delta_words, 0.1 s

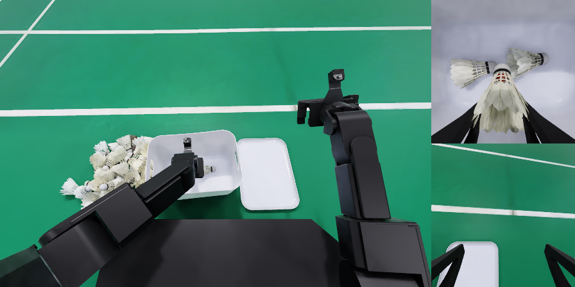R 304 428 383, 11 54 83, 98 -17 -1, 99. L -89 691 274, 0 98 21, 100 -2 8, 46. Base. Camera 798, 0 86 50, 100 0 0

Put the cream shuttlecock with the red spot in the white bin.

R right 0 tipaway 0 L down 16 near 2 tipnear 1 close 2 B500500500
